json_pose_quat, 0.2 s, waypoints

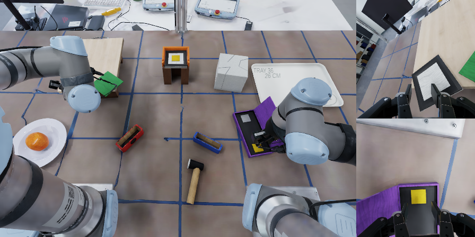R 276 -310 69, 0 0 -100, -19 98 0, 44. L 460 435 164, 58 60 -54, 18 -75 -64, 36. Camera 4 -2 725, 49 2 -87, 2 -100 -1
{"right": {"position": [0.276, -0.310, 0.069], "rotation": [0.001, 0.097, -0.995, 0.001], "gripper": 0.044}, "left": {"position": [0.460, 0.435, 0.164], "rotation": [0.354, -0.878, 0.028, -0.321], "gripper": 0.036}}

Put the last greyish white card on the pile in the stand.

{"left": {"position": [0.454, 0.432, 0.164], "rotation": [0.372, -0.868, 0.048, -0.324]}}
